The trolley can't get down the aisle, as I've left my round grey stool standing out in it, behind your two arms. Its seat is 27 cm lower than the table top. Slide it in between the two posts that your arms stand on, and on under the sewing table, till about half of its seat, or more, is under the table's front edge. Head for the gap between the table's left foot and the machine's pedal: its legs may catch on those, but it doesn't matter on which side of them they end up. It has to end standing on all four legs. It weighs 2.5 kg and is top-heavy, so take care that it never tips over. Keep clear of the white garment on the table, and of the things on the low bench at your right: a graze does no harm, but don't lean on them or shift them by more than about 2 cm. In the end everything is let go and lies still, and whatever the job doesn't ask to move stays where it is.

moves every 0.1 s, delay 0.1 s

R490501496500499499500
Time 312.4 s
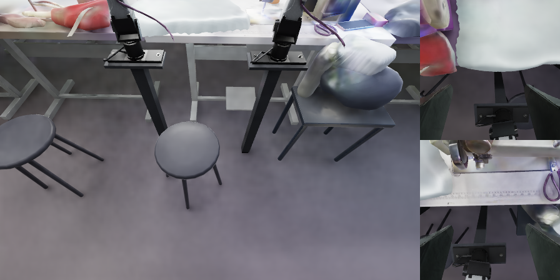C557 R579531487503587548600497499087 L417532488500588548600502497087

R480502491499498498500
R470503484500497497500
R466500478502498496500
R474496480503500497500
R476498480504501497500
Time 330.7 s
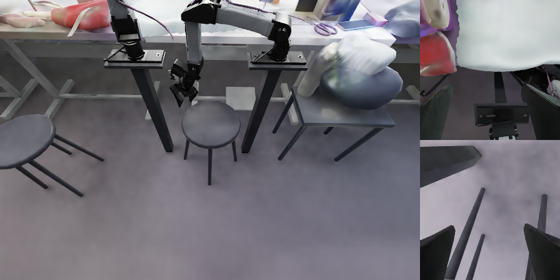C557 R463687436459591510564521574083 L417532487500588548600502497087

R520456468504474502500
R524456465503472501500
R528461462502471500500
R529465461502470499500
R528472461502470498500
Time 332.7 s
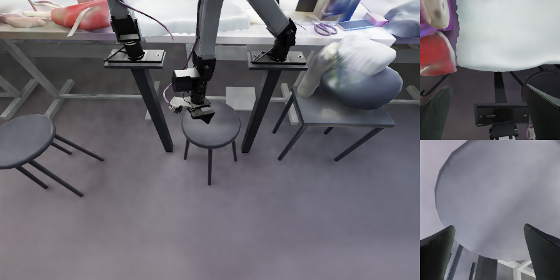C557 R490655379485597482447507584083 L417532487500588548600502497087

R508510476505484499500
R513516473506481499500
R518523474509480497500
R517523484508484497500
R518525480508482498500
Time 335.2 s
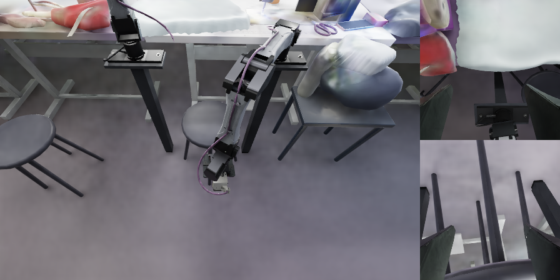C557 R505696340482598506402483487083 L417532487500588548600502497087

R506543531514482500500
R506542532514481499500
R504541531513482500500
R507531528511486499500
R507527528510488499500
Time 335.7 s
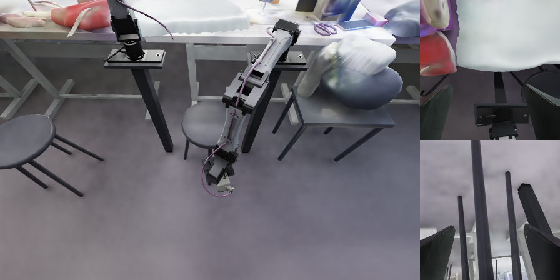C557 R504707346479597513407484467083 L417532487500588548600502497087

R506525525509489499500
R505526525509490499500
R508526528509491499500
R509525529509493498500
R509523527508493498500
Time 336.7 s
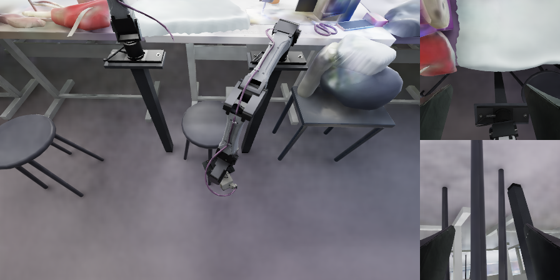C557 R503714350476595517414487451083 L417532487500588548600502497087

R510515522505498498500
R510515521505498498500
R510515521505499498500
R510515521505499499500
R509513520505499499500
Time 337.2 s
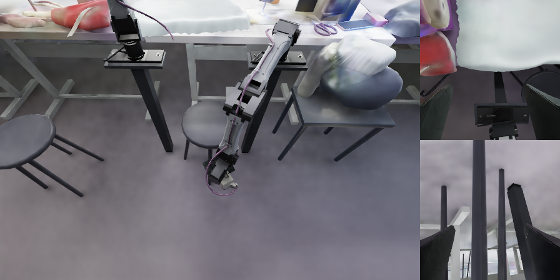C557 R504716352476595519414489450083 L417532487500588548600502497087

R506508514503499499500
R501502505
hold
hold
hold
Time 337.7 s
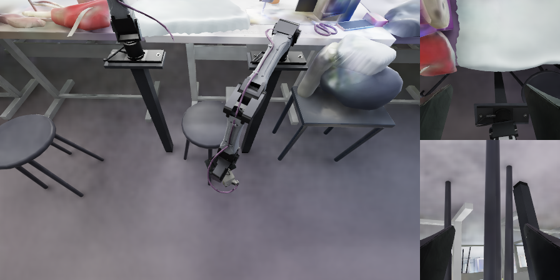C557 R505718356477595522414491449083 L417532487500588548600502497087

hold
hold
R499498498
R499498497
R498498496
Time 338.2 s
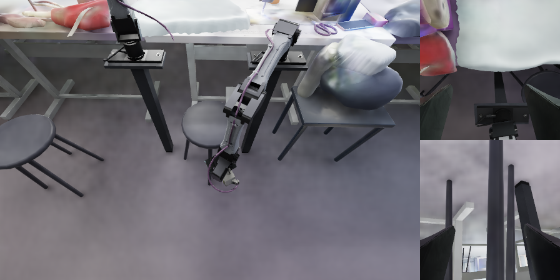C557 R506718357478595523414492449083 L417532487500588548600502497087

R498498496
R498498496
R492502503502499503500
R485507511505498504500
R481511517506498505483
R485516527508499504483
R496517530509499502477
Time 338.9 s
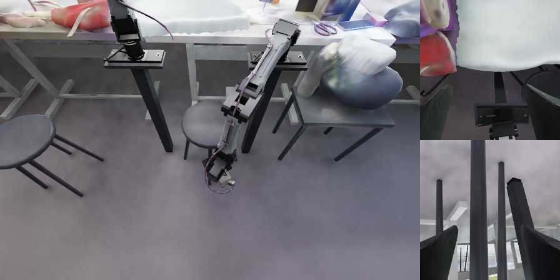C557 R499719357472593523415487449066 L417532487500588548600502497087

R502514525508499501486
R503509514505499500460
R502506508503499500460
R502505505502499500462
R500504504501499501478
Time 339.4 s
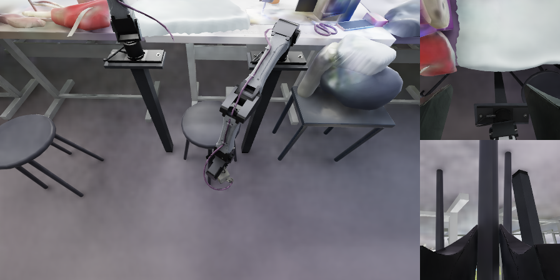C557 R499722363472592529415491448023 L417532487500588548600502497087

R500504504501499501478
R501504505502499500478
R502503511504500501490
R502503516505500501490
R503502526508501502490
R505502537512502502490
R504501551513502502490
R503500565514503503490
R503498563514503502490
R503499573515504501490
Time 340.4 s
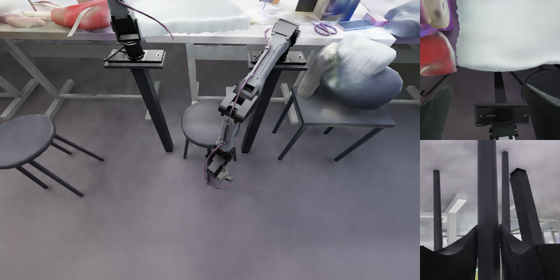C557 R497722367470591528415488448023 L417532487500588548600502497087

R504498577515504501490
R506496564513503500490
R507493563513504499490
R506491562512504499490
R504493551511503499490
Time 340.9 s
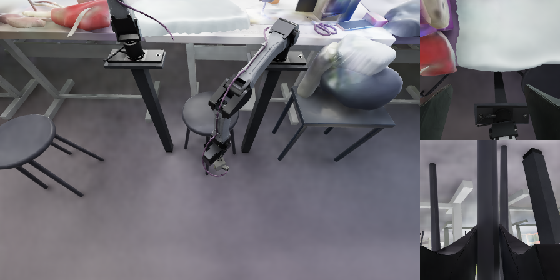C557 R496722384470589534413489452023 L417532487500588548600502497087

R500494554511503499490
R497494557511503500490
R499495550511501500490
R499496555512502499490
R500496560512503499490
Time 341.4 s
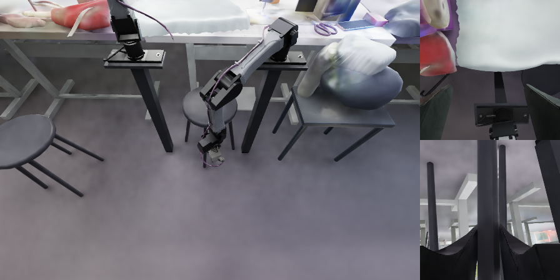C557 R492722397471589536411488456023 L417532487500588548600502497087

R503497552512502499490
R505498558513503498490
R506497559513503498490
R510496551512502498490
R509495565513505498490
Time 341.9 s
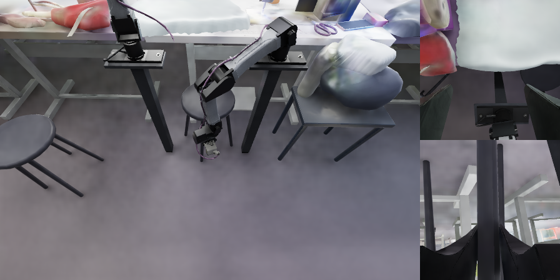C557 R488722406470588537410487459023 L417532487500588548600502497087

R506494573513506497490
R511492562514506497490
R513494557514505496490
R509495554513505497490
R505496545512504498490
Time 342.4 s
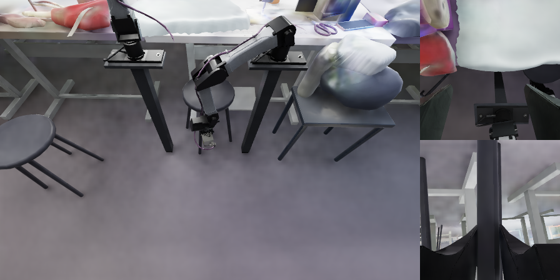C557 R485722424473587541407488465023 L417532487500588548600502497087

R505495551512505498490
R504495554512506498490
R506497546511505498490
R505496546511506497490
R506496544511506497490
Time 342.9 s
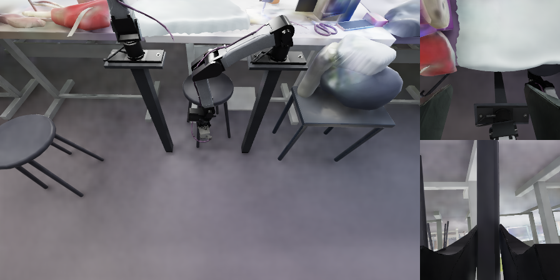C557 R482722437475586545405488471022 L417532487500588548600502497087

R505495542510506497490
R508495534510504497490
R508496531509504497490
R508497530509504497490
R507498531509505498490
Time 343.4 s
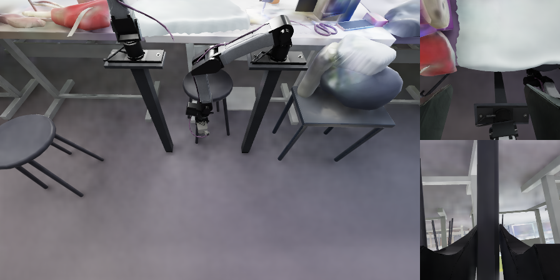C557 R480722445477585546404488473022 L417532487500588548600502497087

R507499532509505497490
R508498528508504497490
R511498522508504497490
R512500521507503497490
R511498522507504497490
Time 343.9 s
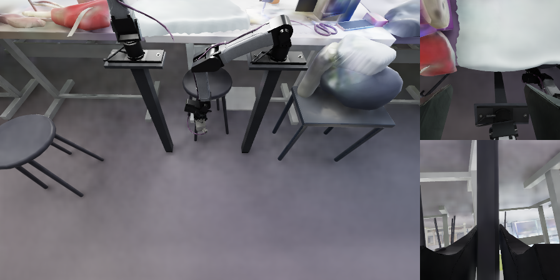C557 R478722450477584548404488476022 L417532487500588548600502497087

R511498524507504497490
R511499523507504497490
R511499520507504497490
R511501518507503497490
R512500515507503497490
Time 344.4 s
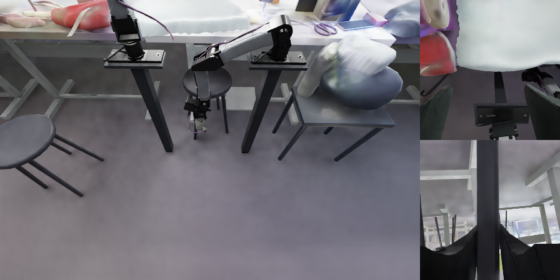C557 R478722453477584549404488477022 L417532487500588548600502497087

R513499514506503496490
R500500500500500500490
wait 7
R501500501500500500518
R501500501500500500518
R501500501500500500515
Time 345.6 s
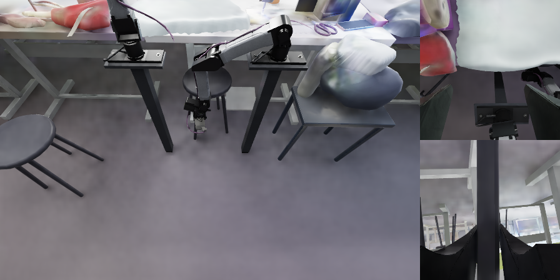C557 R478722453478584550403488477038 L417532487500588548600502497087

hold
R500501498
R501501498
R503497486500500500540
R507493474500500499540
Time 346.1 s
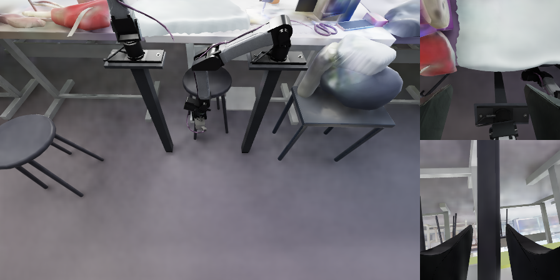C557 R478722453478584550403488477056 L417532487500588548600502497087

R508479463500501500531
R499463457500501503510
R488444463500503506505
R483435470499505508500
R484437480499505508500
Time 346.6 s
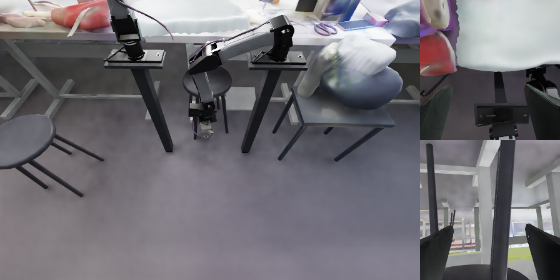C557 R485709439481584550404494473086 L417532487500588548600502497087

R488444485499505507500
R492465491499504505500
R494482494500503504500
R496493497500502502500
R495494497
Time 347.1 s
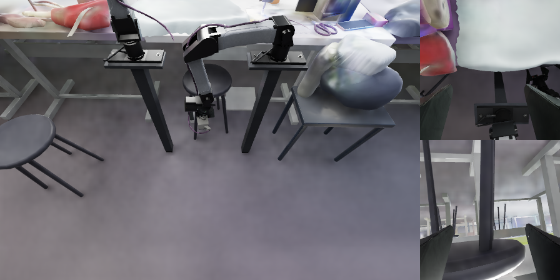C557 R483697436479583551403490476086 L417532487500588548600502497087

R495494496
R495494496
R493494496
R493495498
R495496499
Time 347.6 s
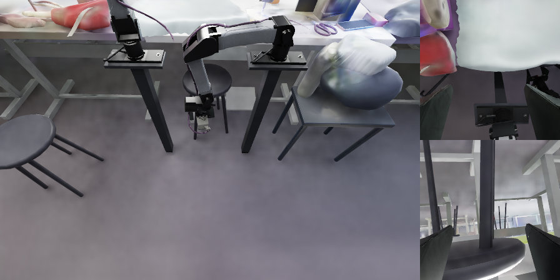C557 R482696435478583551403489477086 L417532487500588548600502497087

R498498500
hold
hold
hold
hold
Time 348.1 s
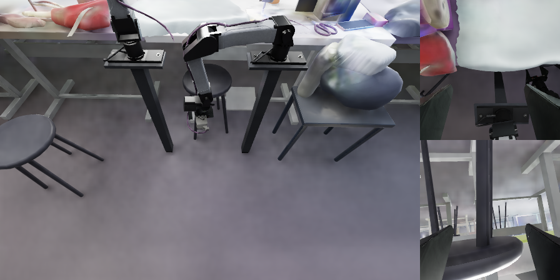C557 R482695435478583551403488477086 L417532487500588548600502497087

hold
hold
hold
hold
hold
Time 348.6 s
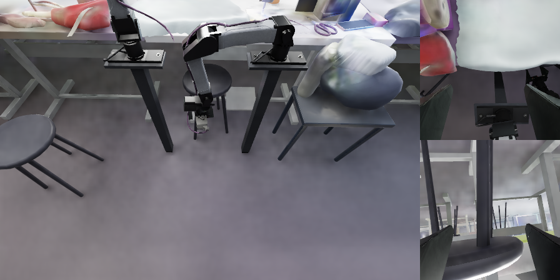C557 R482695435478583551403488477086 L417532487500588548600502497087

hold
hold
hold
hold
